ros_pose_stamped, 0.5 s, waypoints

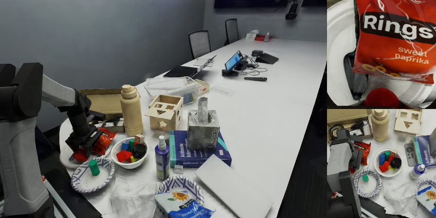R 224 246 40, 5 10 -99, 35 -93 -8, 56. Camera 60 -347 558, 65 55 -52, 63 -78 -3
pose: {position: {x: 0.2237, y: 0.2456, z: 0.0397}, orientation: {x: -0.983, y: -0.177, z: -0.033, w: 0.045}}
gripper: {position: 0.0556}

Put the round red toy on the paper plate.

pose: {position: {x: 0.2233, y: 0.2453, z: 0.0395}, orientation: {x: -0.983, y: -0.177, z: -0.029, w: 0.043}}
gripper: {position: 0.0694}
